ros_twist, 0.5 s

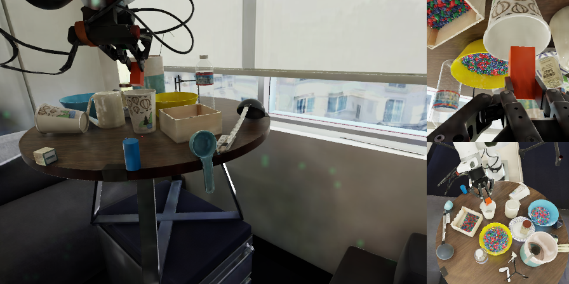R 516 -31 181, 53 31 -79, -50 86 0, 28. Camera 55 -603 234, 76 54 -36, 57 -82 -3

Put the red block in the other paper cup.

twist: {linear: {x: 0.000, y: -0.002, z: -0.093}, angular: {x: 0.00, y: 0.00, z: 0.00}}
gripper: {position: 0.001}
